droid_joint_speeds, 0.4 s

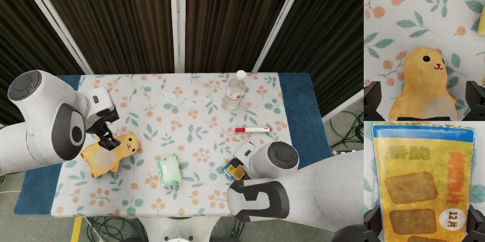R joints -7 9 3 -168 -9 177 -85, 324 -257 19, 0 0 -100, 70 -71 0, 79. L joints -10 -11 6 -151 -16 144 29, 440 196 196, 8 -19 -98, -90 -43 0, 85. Camera 191 -33 868, 39 2 -92, 0 -100 -2

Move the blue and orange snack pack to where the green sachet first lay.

[-0.03, -0.02, 0.03, 0.00, 0.01, -0.02, -0.02, 0.00, 0.00, 0.00, 0.00, 0.00, 0.00, 0.00, 0.00, 0.00]
